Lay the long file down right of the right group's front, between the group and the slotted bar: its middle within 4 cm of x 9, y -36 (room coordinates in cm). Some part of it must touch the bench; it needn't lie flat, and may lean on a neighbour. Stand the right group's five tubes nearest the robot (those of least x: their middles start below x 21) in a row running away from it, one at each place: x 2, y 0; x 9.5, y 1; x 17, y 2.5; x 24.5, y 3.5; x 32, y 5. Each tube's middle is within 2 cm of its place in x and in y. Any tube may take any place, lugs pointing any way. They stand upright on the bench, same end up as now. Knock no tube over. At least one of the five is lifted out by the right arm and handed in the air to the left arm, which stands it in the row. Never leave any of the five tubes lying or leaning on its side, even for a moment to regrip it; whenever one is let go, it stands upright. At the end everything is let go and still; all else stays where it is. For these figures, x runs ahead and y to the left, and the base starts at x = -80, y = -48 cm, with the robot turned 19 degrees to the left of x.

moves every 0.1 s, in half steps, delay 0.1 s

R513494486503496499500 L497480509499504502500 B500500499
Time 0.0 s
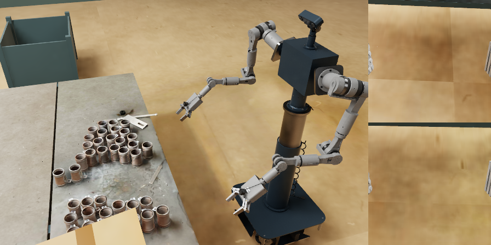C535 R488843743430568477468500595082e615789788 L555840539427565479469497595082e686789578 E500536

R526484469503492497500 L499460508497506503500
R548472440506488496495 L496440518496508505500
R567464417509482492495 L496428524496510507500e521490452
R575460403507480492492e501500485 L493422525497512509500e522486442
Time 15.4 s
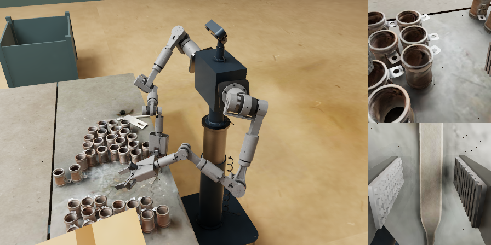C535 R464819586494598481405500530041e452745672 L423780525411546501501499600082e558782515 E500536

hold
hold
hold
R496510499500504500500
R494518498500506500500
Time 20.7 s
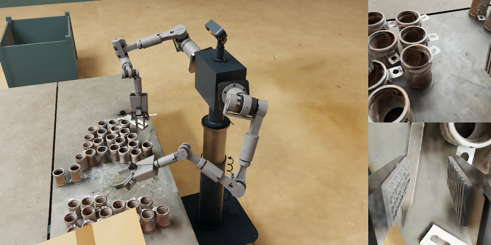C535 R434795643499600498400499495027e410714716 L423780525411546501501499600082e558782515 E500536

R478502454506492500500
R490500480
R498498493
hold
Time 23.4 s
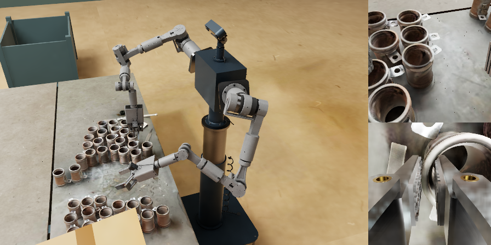C535 R433801641500600502401500489009e412715709 L424780525411546501501499600082e559782517 E500536

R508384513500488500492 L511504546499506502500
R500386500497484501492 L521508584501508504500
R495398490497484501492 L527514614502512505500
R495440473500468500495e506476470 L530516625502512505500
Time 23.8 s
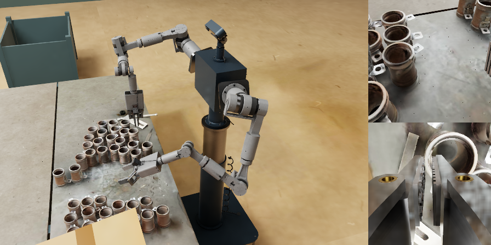C535 R433779640500600500403500476000e411707706 L428782543410543507507500600082e563785525 E500536

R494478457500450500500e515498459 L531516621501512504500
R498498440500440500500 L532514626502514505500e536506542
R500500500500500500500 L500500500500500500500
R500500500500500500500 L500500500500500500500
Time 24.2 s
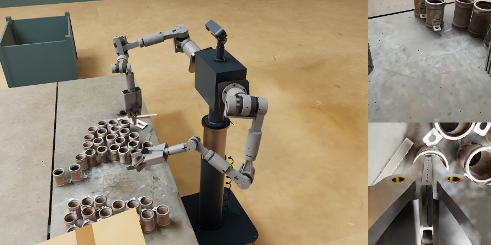C535 R433777633500600500409500458000e413705702 L432784559410542513513498599082e568787533 E500536

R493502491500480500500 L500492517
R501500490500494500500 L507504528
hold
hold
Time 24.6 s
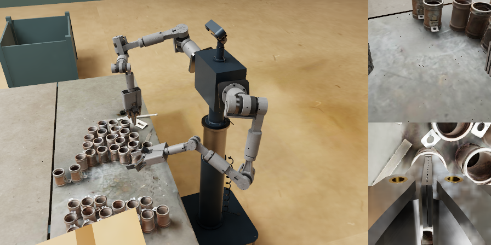C535 R432778633500600501413500451000e413705702 L432783561409540513514498599082e568787533 E500536

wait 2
R504516508500512500514
R505532515500526500508
R508560526500548500522
R509580535500566500514
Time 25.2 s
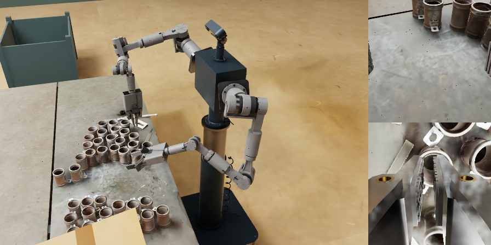C535 R433784635499600500404500471010e412709704 L432783561409540513514498599082e568787533 E500536

R510568533502552501518
R508546524502534501510
R503522510500516500506
R501506503e502516505
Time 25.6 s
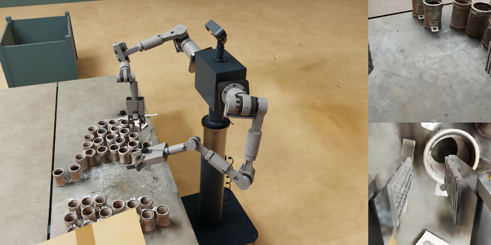C535 R434795641499600501400499500026e412716708 L432783561409540513514498599082e568787532 E500536

Re501510503
hold
hold
R500512500
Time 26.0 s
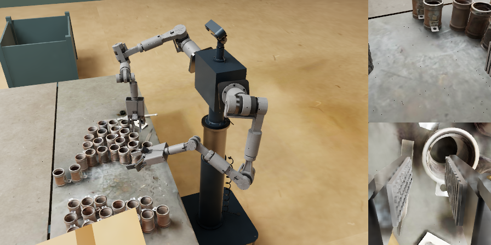C535 R434795641499600501400499500026e412718709 L432783561409540513514498599082e568787532 E500536

R500522500
R502528501
R501530498
R501532498
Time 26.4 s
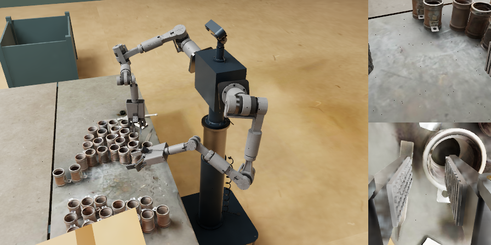C535 R434800640499600501400499500026e413721709 L432783561409540513514498599082e568787532 E500536

R502532501501502498500
R502530501
R503526499
R502514501
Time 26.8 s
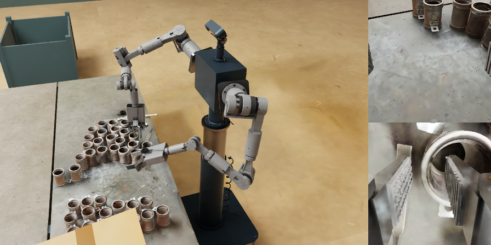C535 R434806640500600501400500501026e414724709 L432783561409540513514498599082e568787532 E500536

R500504500
hold
hold
R500500500498500499474
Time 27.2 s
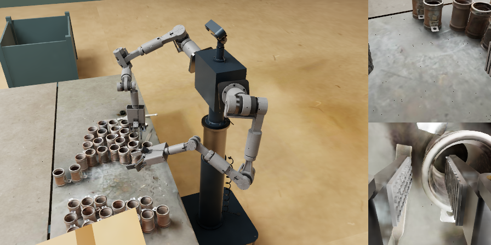C535 R434807640500600501400500501026e414724709 L432783561409540513514498599082e568787532 E500536

R500500500498500499474
R499500502500500500484
R500500500500500500492
R500500500500500500492
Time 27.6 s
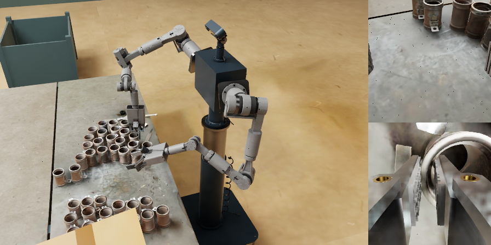C535 R434807640500600501400500501009e414723710 L432783561409540513514498599082e568787532 E500536

R500500500500500500492
R502476505
R507454511
R505412510499492502492
R506378513497484501492 Le494492468
R498386499497482501492 Le492490463
